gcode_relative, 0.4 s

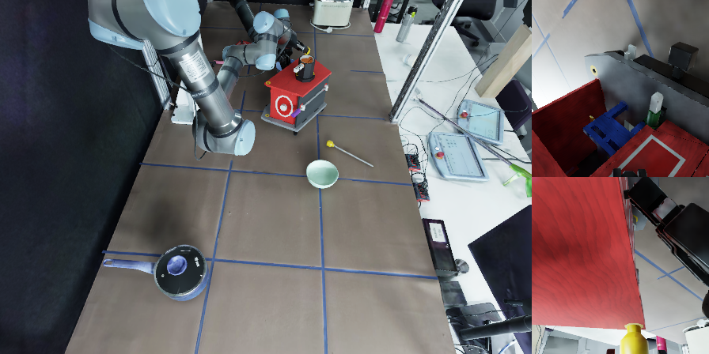R 493 115 288, 57 53 -63, -69 72 -1, 39. L 435 69 162, 18 -81 -55, 42 57 -71, 16. Camera 404 -1125 1024, -3 57 -82, 100 7 1

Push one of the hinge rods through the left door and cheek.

T1 G91 G1 X-3.1 Y-13.5 Z16.7 A-1.6 B-1.0 C1.1 S38.8
T2 G91 G1 X0.2 Y0.5 Z-0.4 A0.0 B0.0 C0.0 S0.0
